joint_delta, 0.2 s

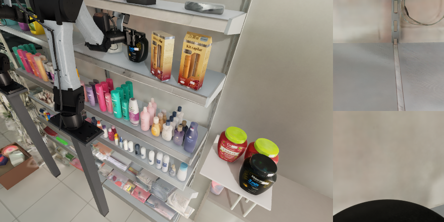R joints 23 101 50 56 45 -5, 472 -181 398, 92 -38 6, -38 -92 2, 84. L joints 37 33 32 -13 37 8, 256 320 427, 98 0 -18, 0 -100 0, 98. Camera -242 -742 600, 71 36 -60, 50 -86 8

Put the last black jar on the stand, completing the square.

R538443385525538491485 L500500500500500500501
